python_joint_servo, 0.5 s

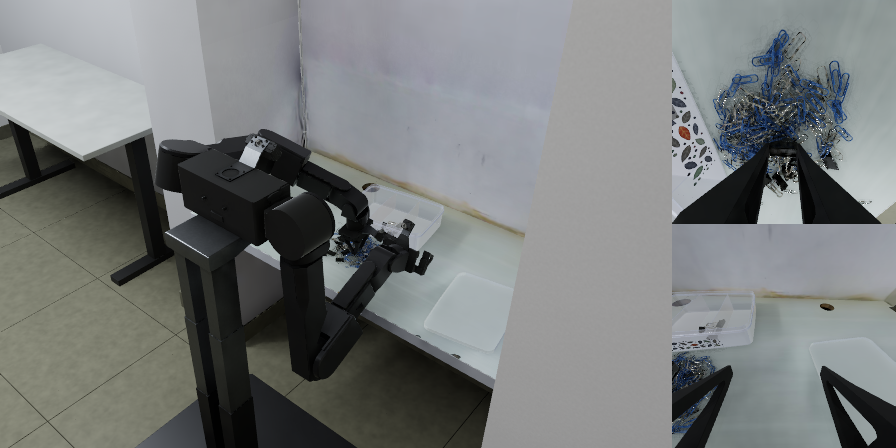R joints 1 5 -2 -113 -5 0 43, 443 -231 120, 93 0 -36, 0 -100 1, 99. L joints 71 -10 -103 74 65 -14 -67, 449 -14 25, 9 0 -100, -99 -8 -9, 31. Camera -818 -1002 1214, 63 53 -56, 65 -76 0
right.servo_j([0.026, 0.092, -0.033, -1.979, -0.088, -0.004, 0.751])
right.gripper.move(0.099)
left.servo_j([1.239, -0.172, -1.804, 1.285, 1.128, -0.242, -1.170])
left.gripper.move(0.031)

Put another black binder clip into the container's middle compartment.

left.servo_j([1.335, -0.218, -1.745, 1.383, 1.113, -0.197, -1.177])
left.gripper.move(0.000)
